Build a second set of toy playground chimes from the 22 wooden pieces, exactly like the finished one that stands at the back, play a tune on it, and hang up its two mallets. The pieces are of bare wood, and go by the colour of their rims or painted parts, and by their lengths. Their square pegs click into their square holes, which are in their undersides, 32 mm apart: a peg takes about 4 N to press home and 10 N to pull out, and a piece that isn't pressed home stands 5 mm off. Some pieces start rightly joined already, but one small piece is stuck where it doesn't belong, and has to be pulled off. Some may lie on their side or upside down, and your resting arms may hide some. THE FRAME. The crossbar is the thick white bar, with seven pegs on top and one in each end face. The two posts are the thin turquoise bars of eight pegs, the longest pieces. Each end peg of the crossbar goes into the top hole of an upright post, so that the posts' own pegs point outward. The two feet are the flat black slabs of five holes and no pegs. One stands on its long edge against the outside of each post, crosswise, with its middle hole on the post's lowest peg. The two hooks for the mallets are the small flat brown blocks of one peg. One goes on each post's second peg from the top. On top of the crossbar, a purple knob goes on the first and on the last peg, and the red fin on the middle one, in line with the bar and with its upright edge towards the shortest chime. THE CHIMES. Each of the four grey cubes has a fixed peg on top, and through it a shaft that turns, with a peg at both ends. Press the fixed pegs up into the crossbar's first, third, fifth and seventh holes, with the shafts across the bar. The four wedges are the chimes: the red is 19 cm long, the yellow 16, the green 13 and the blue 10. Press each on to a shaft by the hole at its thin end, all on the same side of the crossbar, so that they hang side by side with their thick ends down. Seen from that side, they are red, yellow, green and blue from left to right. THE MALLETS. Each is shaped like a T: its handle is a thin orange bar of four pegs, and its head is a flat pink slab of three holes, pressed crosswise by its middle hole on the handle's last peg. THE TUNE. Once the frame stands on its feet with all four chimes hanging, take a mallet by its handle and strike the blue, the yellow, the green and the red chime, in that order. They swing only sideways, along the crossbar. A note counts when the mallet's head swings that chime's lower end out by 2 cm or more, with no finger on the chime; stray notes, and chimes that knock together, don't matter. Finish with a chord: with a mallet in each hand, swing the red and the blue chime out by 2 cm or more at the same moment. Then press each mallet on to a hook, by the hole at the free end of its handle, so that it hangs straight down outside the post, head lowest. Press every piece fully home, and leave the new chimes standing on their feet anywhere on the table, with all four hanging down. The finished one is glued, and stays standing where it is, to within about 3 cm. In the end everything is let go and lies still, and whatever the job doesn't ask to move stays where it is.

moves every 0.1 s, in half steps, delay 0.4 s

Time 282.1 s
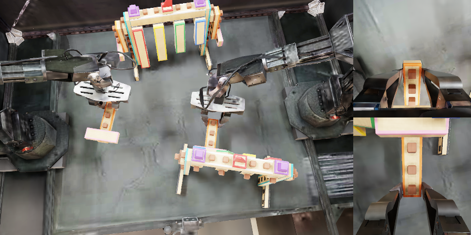C571 R528703319493597475401497515031 L448698331500600504401499515031

R462534506
R470560503
R487576506
R501580504
R538562501 L512500498
R567540494 L528500496
R581522492 L536500493
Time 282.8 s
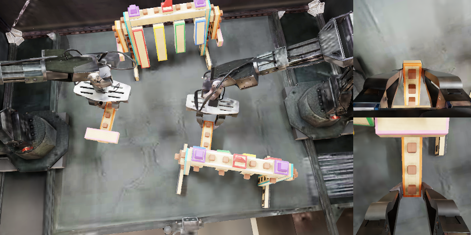C571 R524709319493597475401497515031 L448698331500600504401499515031

R562508491 L558498490
R542504493 L576498487
R528502496 L581498485
R537502497 L585496484500500500490
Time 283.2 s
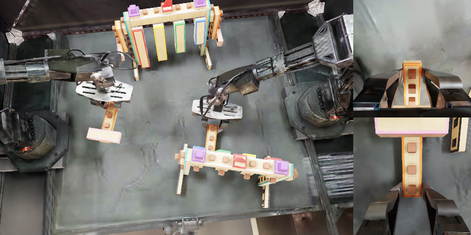C571 R531718319493597475401497516031 L450698331500600504401499515031

R548502493 L586496486
R555502494 L585496484
R556504493 L585496484
R556504493 L585496484
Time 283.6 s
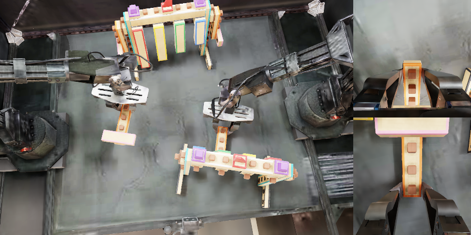C571 R538719318493597475401497516031 L462699329499600504401499515031

R553504494 L579494486
R538506494 L555492489
R532506496 L547492490
R531506499 L543492491
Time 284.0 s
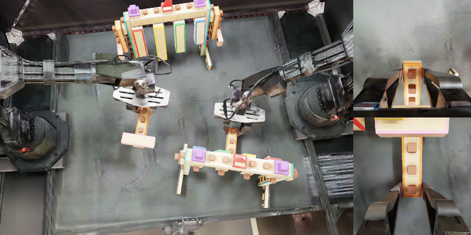C571 R546718316492597475401496516031 L476699327498600504401498515031

R530506497 L543492489
R527508498 L536490489
R523508499 L532490490
R518508498 L527490492
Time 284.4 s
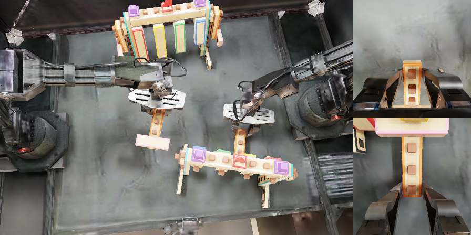C571 R553718315492596475401496515031 L486699326498600504401498515031

R516506499 L522490491
R518508498 L523488493
R519508500 L522490491
R516508499 L522490491
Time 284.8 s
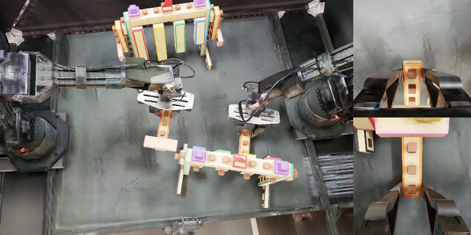C571 R556718315492596475401496515031 L491700325498600504401497515031

R513508500 L515488493
R511508501 L511488495
R507508502 L506488494
R507508502 L506488494
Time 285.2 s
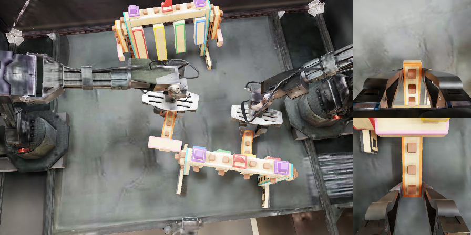C571 R558718315492596475401495515031 L494700324498600504401497515031

R507508502 L505488494
R507508502 L505490494
R505506503 L505488496
R503504501 L503490497
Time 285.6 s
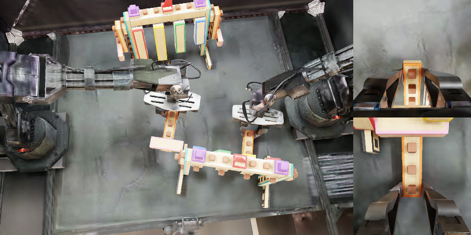C571 R558718314492596475401495515031 L495700324498600504401497515031

L502492499
L502492499
L500494500
L500496500
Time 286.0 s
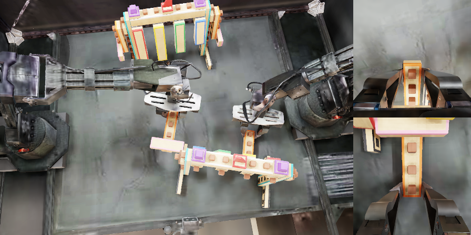C571 R559719314493597475401496515031 L495699324498600504401498515031

L501492502
L500496500
hold
hold
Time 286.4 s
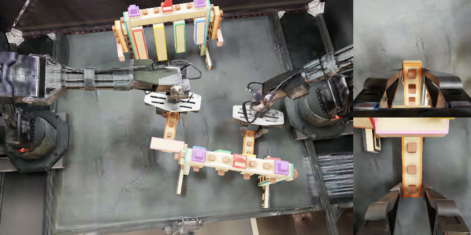C571 R559719314493597475401497515031 L495699323499600504401498515031

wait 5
R476500503
R454500506
R428498510
R414498512
R411496511
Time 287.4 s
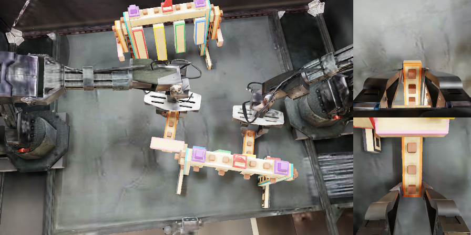C571 R559719314493597475401497515031 L495698323499600504401499515031

R438494509
R468494504
R486494502
R489494499
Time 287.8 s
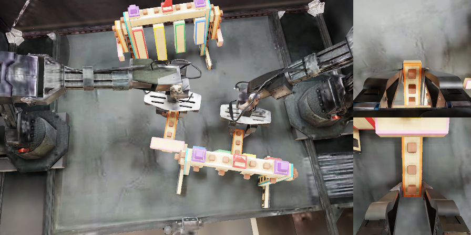C571 R549720316494597475401498516031 L495698323499600504401499515031

R513492496 L520500496500498500490
R534492494 L536498493
R548494492 L543504491
R535496491 L529510491
